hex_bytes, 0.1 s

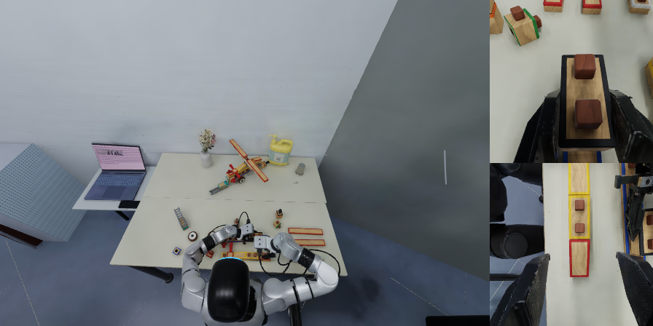R 78 915 244, -44 90 2, 5 1 100, 51. L 58 1017 343, 87 50 2, 3 -1 -100, 31. Camera 1066, 0 76 65, 100 1 0

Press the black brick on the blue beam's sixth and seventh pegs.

8008008008008008005F5800800800800800800FFF
